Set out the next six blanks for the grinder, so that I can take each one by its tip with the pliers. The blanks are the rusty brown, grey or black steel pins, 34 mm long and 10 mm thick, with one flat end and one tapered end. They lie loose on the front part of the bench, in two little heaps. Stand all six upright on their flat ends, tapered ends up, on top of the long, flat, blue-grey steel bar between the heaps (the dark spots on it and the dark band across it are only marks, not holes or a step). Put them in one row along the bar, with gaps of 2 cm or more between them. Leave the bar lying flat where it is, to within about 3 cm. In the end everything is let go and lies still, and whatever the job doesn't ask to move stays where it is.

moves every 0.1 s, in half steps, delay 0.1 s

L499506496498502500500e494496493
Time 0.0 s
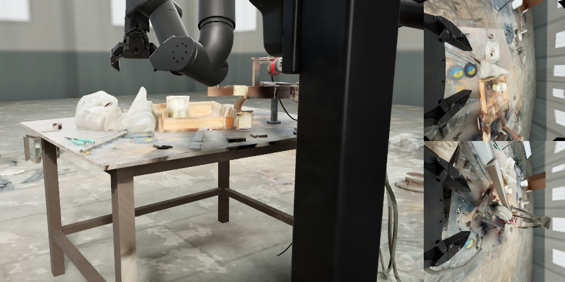C510 R599503640446555564576500564108e648463515 L440504601487556582599501515108e494496492

L500520488491504504500e481486475
L499542474481508506500e462470455
L504562460473514508500e446454436
L505578446467516509500e431434424
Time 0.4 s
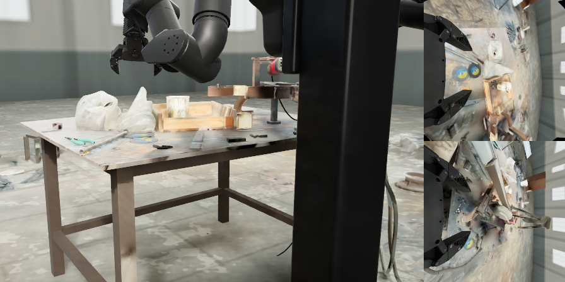C510 R599503640446555564576500564108e648463515 L440510598489562577599505510108e488492487

L508586433463520508500e419416425
L513590424458524507500e407400436
L517590417457524507500e400390451
L522588410456524505500e400384472
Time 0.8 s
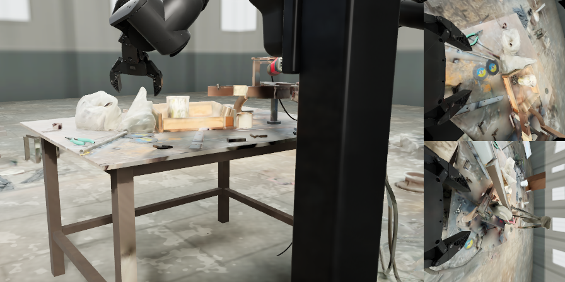C510 R599503640446555564576500564108e648463515 L443528583496582557599511490108e468472474

L527582406455524501500e403388496
L530574410457524501500e410396517
L531564416463522500500e419408531
L531554424467520499500e432424539
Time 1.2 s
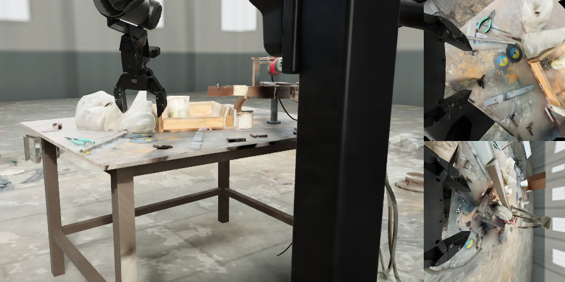C510 R599503640446555564576500564108e648463515 L449542568503594535596507473108e452454473

L527542433471516500500e445444542
L523530452479512498500e461460537
L514518470487506499500e478476523
L503508487e493490508
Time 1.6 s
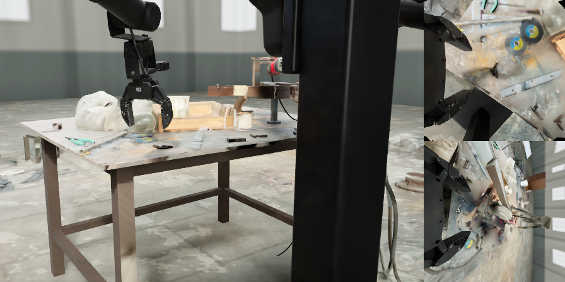C510 R599503640446555564576500564108e648463515 L454549557507598517593500463108e441443481

L499502496
hold
hold
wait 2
L499474496495516503460
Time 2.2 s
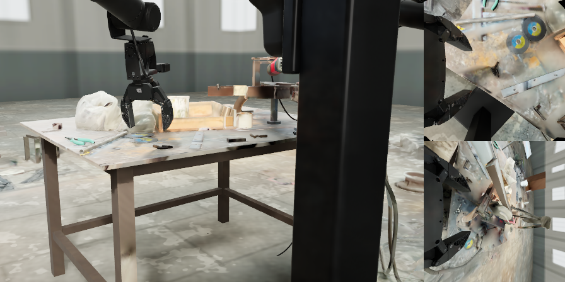C510 R599503640446555564576500564108e648463515 L455550556507598516593500463108e440442482

L499446496489532504460
L501436506489538506460
L501440504489538508460
L504450501490538510460
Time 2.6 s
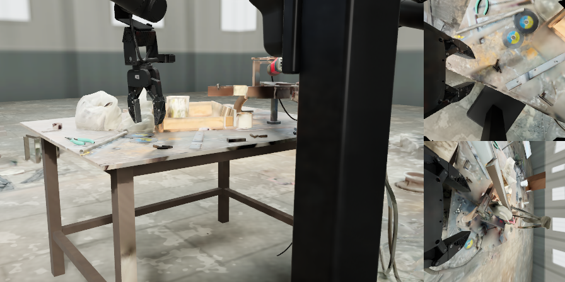C510 R599503640446555564576500564108e648463515 L454540555505600507583499444066e437437486

L506460499490538510460
L506476499490538510472
L505488497490536510485
L509496494488536511494
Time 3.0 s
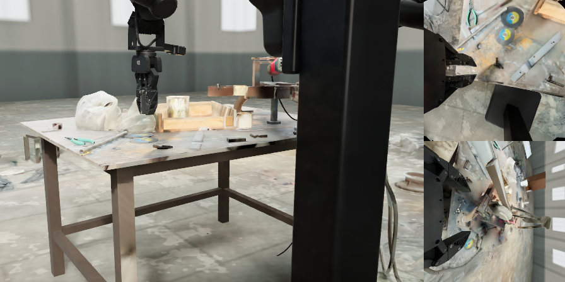C510 R599503640446555564576500564108e648463515 L453532556497600500564501423023e434434491

L509500494490538510500
L511504494490538510500
L509506492490536510500
L510506498492538510500
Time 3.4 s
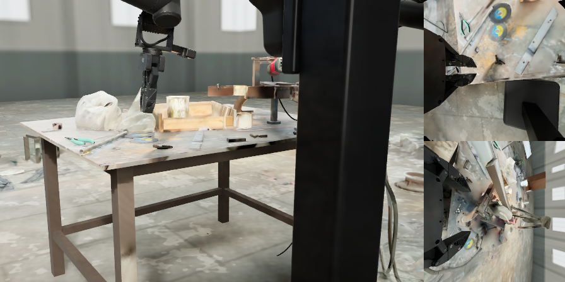C510 R599503640446555564576500564108e648463515 L453531557487599496541501409020e432435496

L506506501492536512500
L506504507495536513500
L507504513495538513500
L506506517495536515500
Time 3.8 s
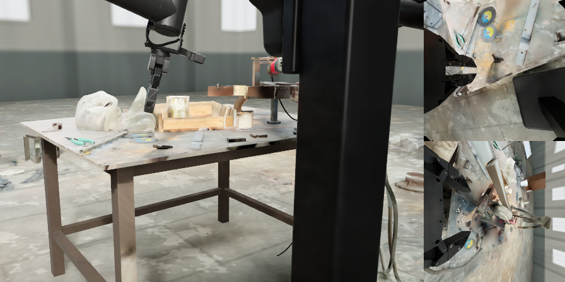C510 R599503640446555564576500564108e648463515 L454531559475597497514501401020e431437499

L505506523499536515500
L507510525499538513500
L505512523499536515500
L503520526501536514500
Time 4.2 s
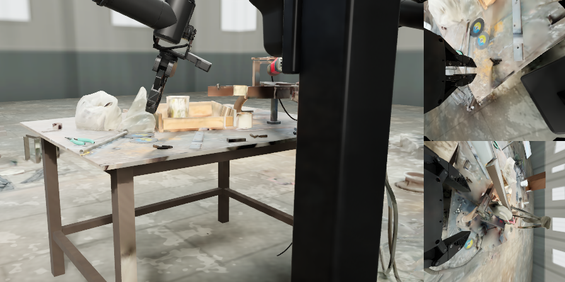C510 R599503640446555564576500564108e648463515 L454532566464593507484501401020e430440504

L505526523501536514500
L503530526503536514500
L505536525503538514500
L503542522505538513500
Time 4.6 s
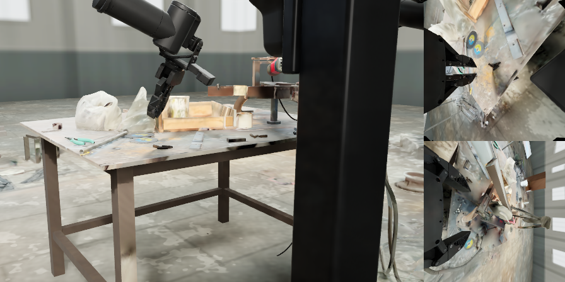C510 R599503640446555564576500564108e648463515 L455537572458589519461501408020e430442508

L504546520505536513500
L502546512504532511500
L504542507504528509500
L500534502504522507500
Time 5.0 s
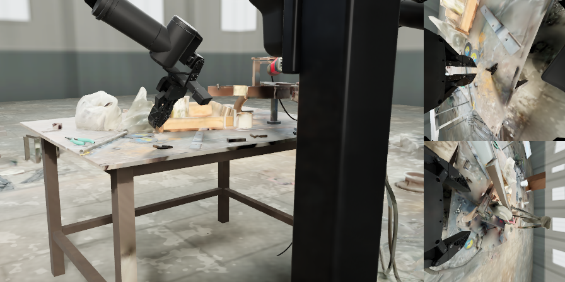C510 R599503640446555564576500564108e648463515 L455546577457583535437500422020e430445512

L502520500501512504500
L501518496501510504500
L502518500503512504500
L501520496500512502500
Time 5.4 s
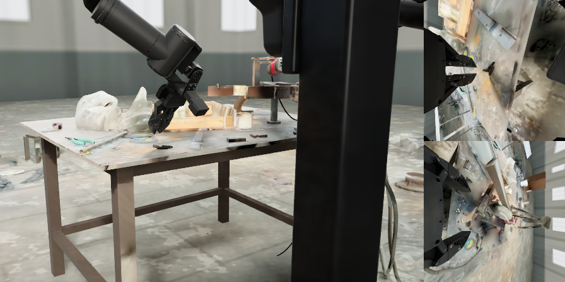C510 R599503640446555564576500564108e648463515 L456550577458581541430500428020e430446513

L502514498502510502500
L500512498502508502500
L501514496500508502500
L502514500501508504500
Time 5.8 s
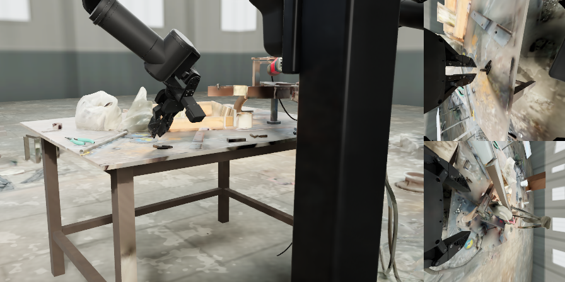C510 R599503640446555564576500564108e648463515 L456552578460580545426500432020e430447512

L502514498500508502500
L502508498
L499502496
hold
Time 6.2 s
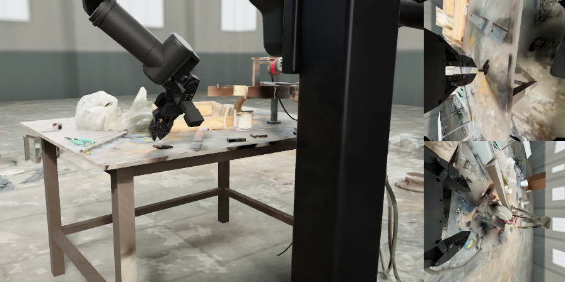C510 R599503640446555564576500564108e648463515 L456554578461579547424500436020e430448513

hold
L498514500
L497528505
L498528500
L500522500
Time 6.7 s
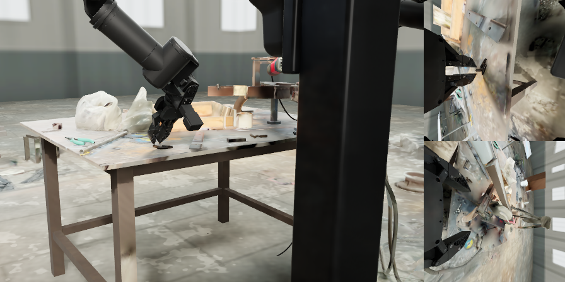C510 R599503640446555564576500564108e648463515 L455557578461579547423500436020e431449515

L500514500
L502506500
L504502497
L505502495
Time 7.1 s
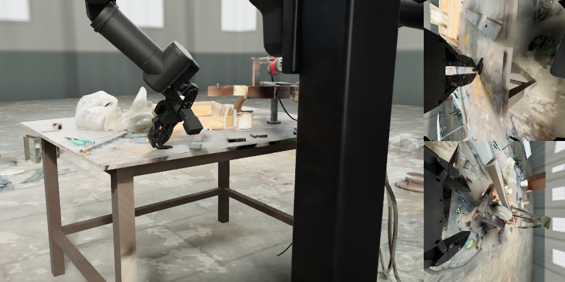C510 R599503640446555564576500564108e648463515 L456560578461579547423500436020e431451517

L505504495
L503506495
L502504498500500502481
L500502498500500502481
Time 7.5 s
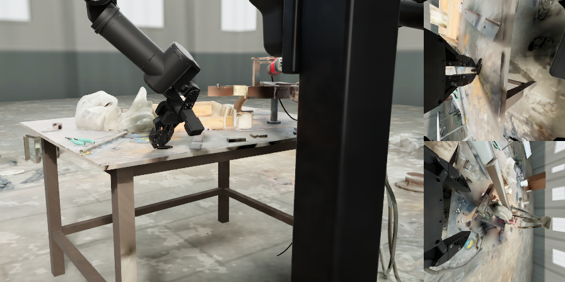C510 R599503640446555564576500564108e648463515 L456560577460579547423500436016e431452517

L502502498500500500488
L500502498500498500492
L500502498500500500492
L502502498500500500492
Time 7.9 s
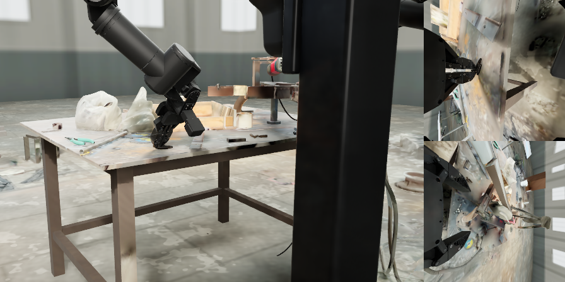C510 R599503640446555564576500564108e648463515 L456560577460578547424500435009e431452517

L502486498
L500472498
L499474504
L499488506
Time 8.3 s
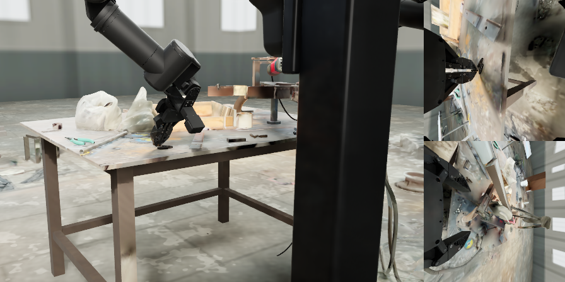C510 R599503640446555564576500564108e648463515 L456558576460579547423499436009e431451516

L501494504
L500496502
L501496504
L501496504
L501496504
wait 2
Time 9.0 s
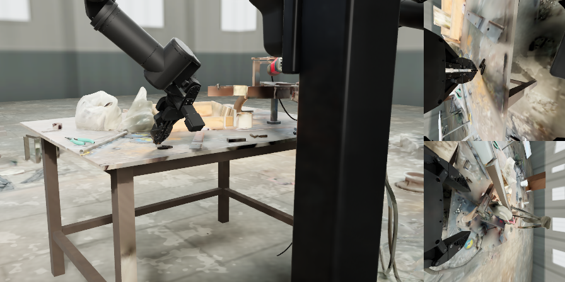C510 R599503640446555564576500564108e648463515 L456557577460579547424500436009e431449515

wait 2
L500474498490492490492
L500448498480482482492
L500434512481478479492
L499440516483480477492
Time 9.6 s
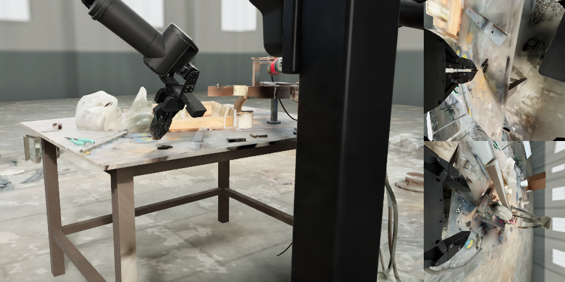C510 R599503640446555564576500564108e648463515 L457552574464587534430498429009e430444510

L497460515485480477492
L495474517487478476492
L499486513484480475492
L492492512485480477492
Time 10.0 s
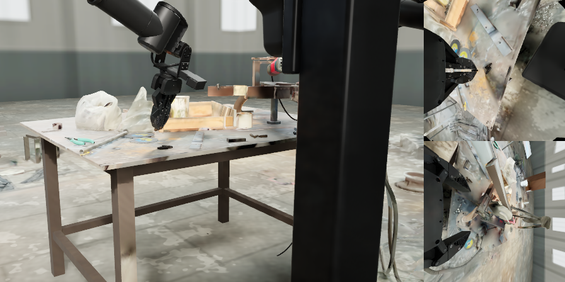C510 R599503640446555564576500564108e648463515 L458546574478596516441499419009e429438506

L492494512487478476492
L495496513486478474492
L501496524488478472492
L508498537488478472492
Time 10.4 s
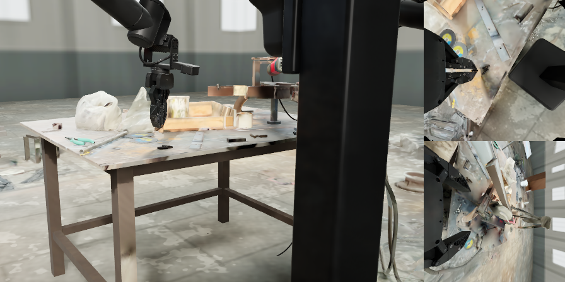C510 R599503640446555564576500564108e648463515 L459545576499600500457500410009e428435511

L519498553490478473492
L526498566490478473492
L516498546494488483492
L514500546497490486492
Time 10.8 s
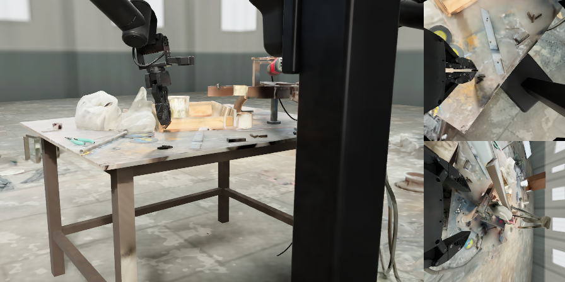C510 R599503640446555564576500564108e648463515 L464545585516598494469499405009e427435521

L529502553495486478492
L529500559496486480492
L528502557496486480492
L533500561495484477492
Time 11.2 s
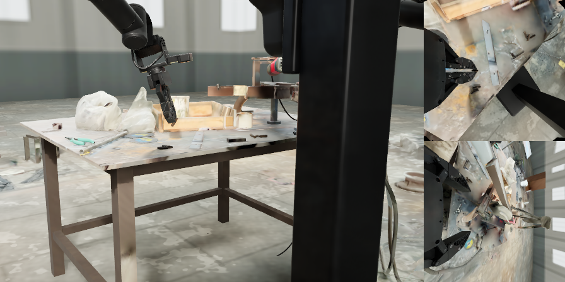C510 R599503640446555564576500564108e648463515 L470544596533594493479500402009e428437532

L528502555495486478492
L528504557498486480492
L533504562499482478492
L530502557500484480492
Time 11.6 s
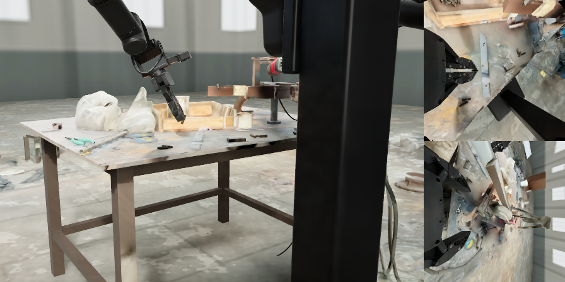C510 R599503640446555564576500564108e648463515 L477544609548587496491500400009e431441542

L530510555497486478492
L533516561499484476492
L527518552500486480492
L526526546501482477492
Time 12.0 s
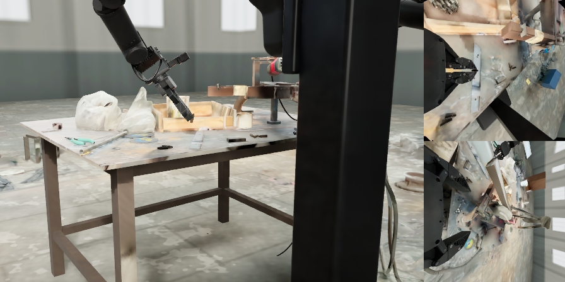C510 R599503640446555564576500564108e648463515 L483546619560580500499500400009e435447549

L529532549502478471492
L520544535502478469492
L512550520502478469492
L503544505500486482492
